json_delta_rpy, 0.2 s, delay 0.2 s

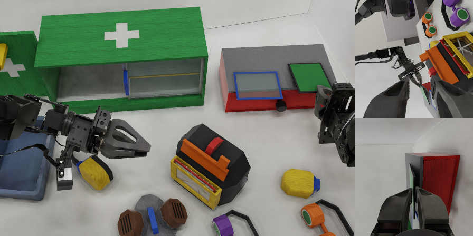R 421 -314 112, 96 -3 -29, -29 1 -96, 5. L 238 96 217, -26 -92 -31, 23 25 -94, 25. Camera -104 59 826, 55 -4 -83, -7 -100 0

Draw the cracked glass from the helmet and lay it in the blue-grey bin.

{"right": {"position": {"x": 0.7, "y": -0.1, "z": 7.1}, "grip": 0.00}, "left": {"position": {"x": -1.0, "y": -12.5, "z": -9.8}, "rotation": {"roll": 6.7, "pitch": -9.8, "yaw": -13.0}, "grip": 0.27}}
